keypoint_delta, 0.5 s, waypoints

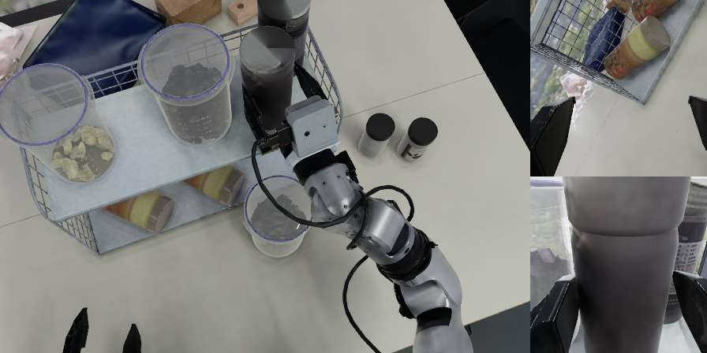R 8 557 325, -42 -6 91, 91 0 42, 62. L -209 729 54, 0 21 98, 58 80 -18, 79. Camera 846, 0 94 34, 100 0 0

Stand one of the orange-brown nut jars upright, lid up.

R512497476486497492511499506 L503492539474546474509524505
